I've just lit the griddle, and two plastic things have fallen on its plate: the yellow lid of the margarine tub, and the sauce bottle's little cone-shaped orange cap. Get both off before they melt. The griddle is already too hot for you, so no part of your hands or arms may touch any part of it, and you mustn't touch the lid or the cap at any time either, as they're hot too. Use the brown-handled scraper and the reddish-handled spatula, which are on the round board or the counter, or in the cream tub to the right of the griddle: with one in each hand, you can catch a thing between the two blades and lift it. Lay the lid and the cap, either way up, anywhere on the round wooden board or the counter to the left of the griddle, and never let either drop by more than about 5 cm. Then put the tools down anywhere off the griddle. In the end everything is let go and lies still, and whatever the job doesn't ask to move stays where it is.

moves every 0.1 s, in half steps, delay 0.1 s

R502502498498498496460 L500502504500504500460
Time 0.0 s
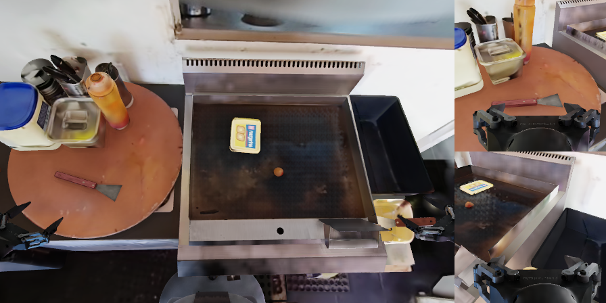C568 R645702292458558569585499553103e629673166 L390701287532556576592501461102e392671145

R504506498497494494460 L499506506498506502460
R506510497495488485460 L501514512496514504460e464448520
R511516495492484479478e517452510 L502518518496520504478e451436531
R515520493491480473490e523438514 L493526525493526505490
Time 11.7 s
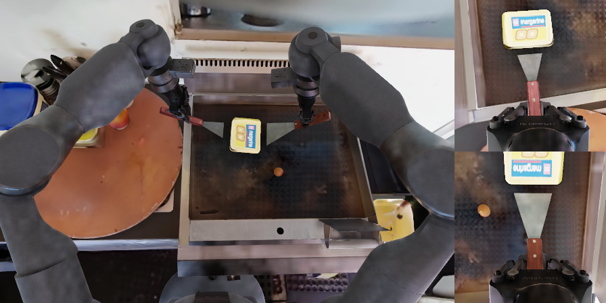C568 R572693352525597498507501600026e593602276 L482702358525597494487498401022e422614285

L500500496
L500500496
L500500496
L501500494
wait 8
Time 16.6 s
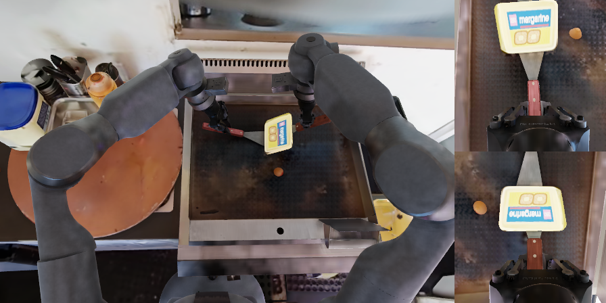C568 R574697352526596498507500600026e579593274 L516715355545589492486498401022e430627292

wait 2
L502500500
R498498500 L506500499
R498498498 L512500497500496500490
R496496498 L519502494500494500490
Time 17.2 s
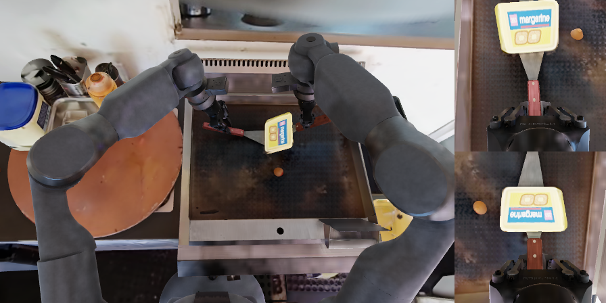C568 R574697352526596498507500600026e579593274 L517715356546589494488499401022e430627292

R492494499 L523502490
R486492501 L525502492
R480492502e478490498 L524500496
R476490502e476490498 L520500498
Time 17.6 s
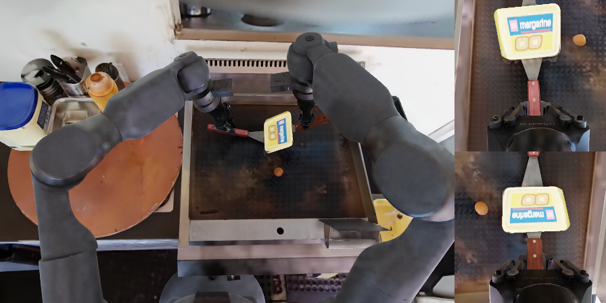C568 R571696351526597497507501600026e578592274 L521715355546589494489499401022e432627292

R478488504 L518500500
R476490504 L518500498
R474490503 L518500498
R474492501 L516500498
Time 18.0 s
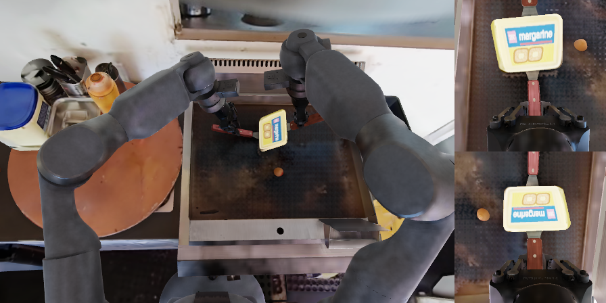C568 R568694352527596498506500600026e574591274 L524715355546589494489499401022e434627292

R480494500 L512502499
R484496500 L508502499
R490498501 L506500499
R494498501 L504500498
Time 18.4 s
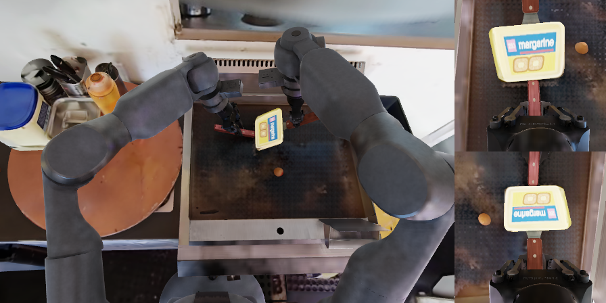C568 R565693352527596498506500600026e573591274 L526715355546589494489499401022e435627293

R496500500
R496500500
R496500500
R496500500
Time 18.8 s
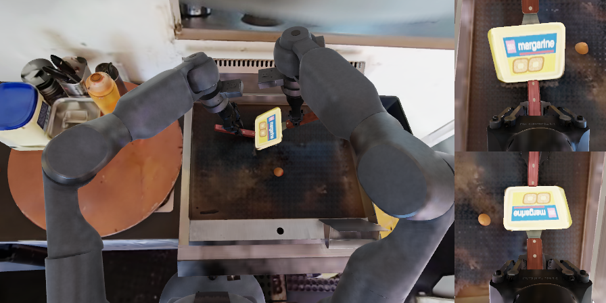C568 R565693352527596498506500600026e572591274 L526715355546589494489499401022e435627293

R496500500
R496500500
R496500500
hold
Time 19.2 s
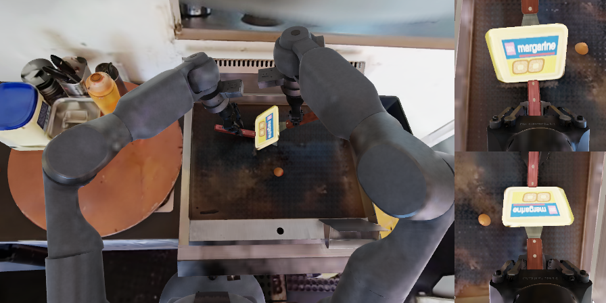C568 R565693352527596498507500600026e572591274 L526715355546589494489499401022e435627293

hold
hold
hold
hold
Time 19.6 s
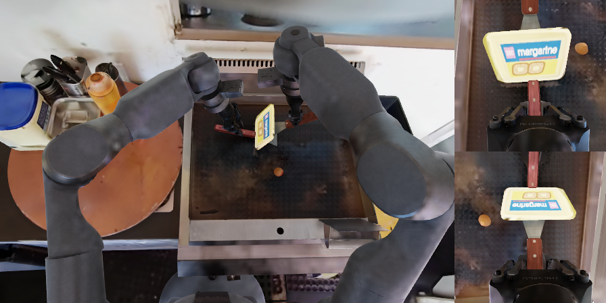C568 R565693352526596498507500600026e572591274 L526715355546589494489499401022e435627293

R502502500
R504502498
R512502499 L500500500502498498490
R520504500
R530502499 L496498498498498498490
R538502498 L496496500498498496490
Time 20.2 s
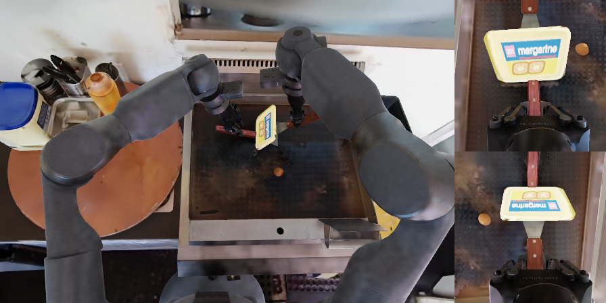C568 R566694352526597498507501600026e574591274 L527716354547588495490500401022e434628293

R544500499 L494496501499496492490
R544498499 L494500501501496490490
R544494500 L494500497499496490490
R542492500 L496498496499498490490
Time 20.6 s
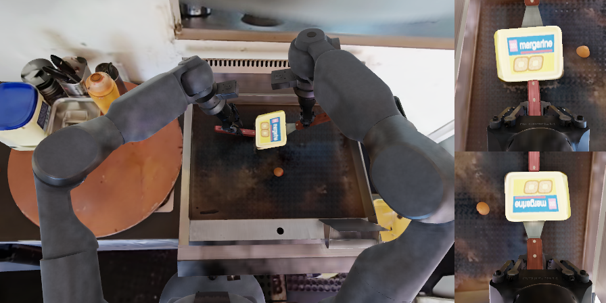C568 R575694352526597498507501600026e578591273 L526715354552585496493500400022e430629292

R542492500 L496498498499498488490
R540492498 L496498498499496488490
R536496498 L496500500499496490490
R534500499 L498498498499500492490
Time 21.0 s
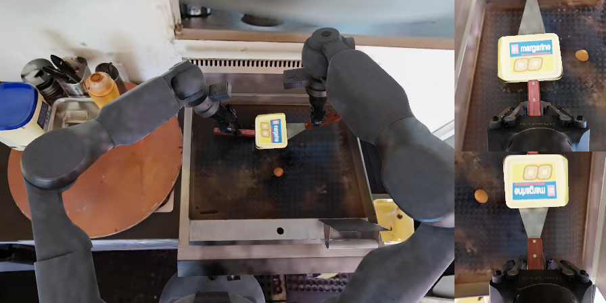C568 R581693352526597498507501600026e581591271 L526715354558581497495500400022e425631291

R534504497 L498498500501500494490
R534506497 L498496500501500494490
R536496498 L496494500499500494490
R538486498 L494494501
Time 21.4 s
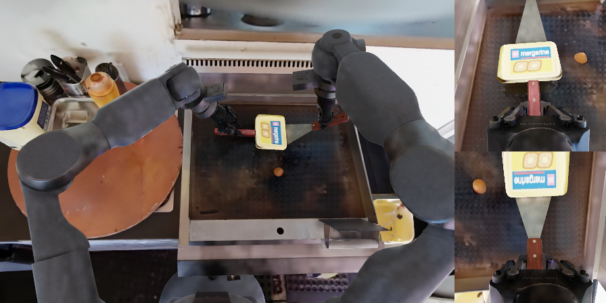C568 R587693351526597498506501600026e584591270 L526714354562579497495500400022e422632291

R540474498 L494490501500500496490
R540470500 L494488499501500494490
R532476501e497486488 L494490497
R524484500e493488489 L496492500
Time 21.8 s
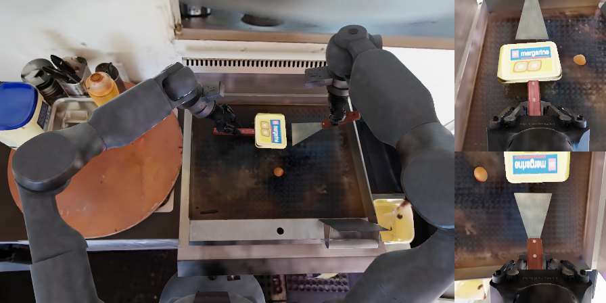C568 R593689351525597497507501600026e586590268 L525713354564577497495500400022e421633290

R516490500 L498494502
R508494501 L496496504
R504498500 L496496502
R504498500 L496496502
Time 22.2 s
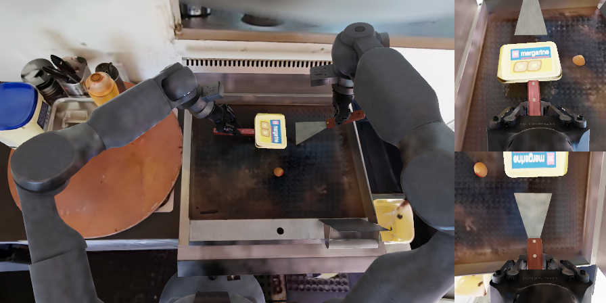C568 R595688351526596498507501600026e585589268 L525713354564577497495500400022e420633290

R504498500 L496496502
R504498500 L498496502
L498496504
L498496502
L498496502
L498496502
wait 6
R500500498 L492494499
R498500496 L484490496
R497500490500498500490 L469478491498498500490
R497500486 L459470486
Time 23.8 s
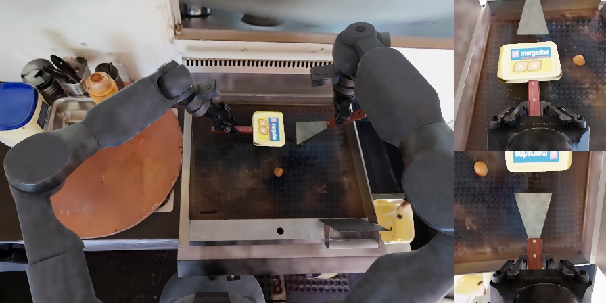C568 R595687350526596498506500600026e585589267 L523710354564577498496501400022e417631289

R496500479 L442462482500496502490
R496502478 L428462477500496502490
R496502478e494482483 L414472471500492502490
R496500478e492482481 L409482465498490502490
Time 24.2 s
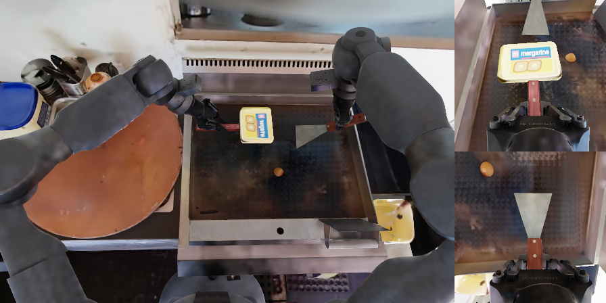C568 R595687346526597499506500600026e586586264 L507701351564577501500501400022e404627280

R494500475500498498490 L401494462498486502490
R492500475 L396502459500484502490
R493502473 L392508457500482502490
R496500476 L394508455500482502490
